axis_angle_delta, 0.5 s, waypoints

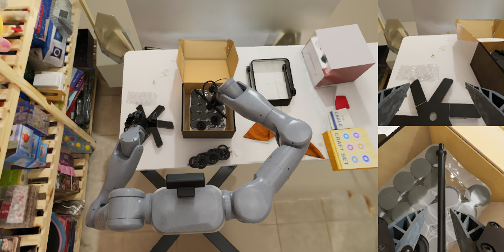R 514 -144 148, 26 22 -94, 65 -76 0, 33. L 457 189 181, 81 -13 -58, -15 -99 1, 83. Camera -29 -16 1314, 34 0 -94, -5 -100 -2

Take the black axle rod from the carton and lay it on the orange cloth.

right position: 1.9 1.0 -3.5; rotation: -0.14 0.28 -0.95 1.0; gripper: 2.8
